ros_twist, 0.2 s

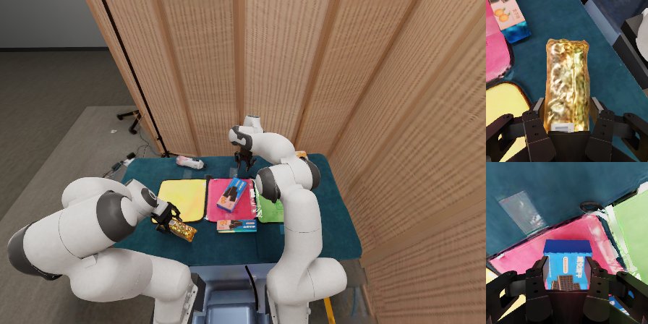R 623 -33 122, -31 15 -94, -44 -90 1, 44. L 259 296 95, -19 -47 -86, -92 39 -1, 54. Camera -116 -47 1087, 63 1 -78, 3 -100 0

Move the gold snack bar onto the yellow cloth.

right_twist: {linear: {x: 0.000, y: 0.000, z: 0.000}, angular: {x: 0.00, y: 0.00, z: 0.00}}
right_gripper: {position: 0.045}
left_twist: {linear: {x: 0.126, y: 0.031, z: 0.018}, angular: {x: 0.00, y: 0.00, z: 0.00}}
left_gripper: {position: 0.054}
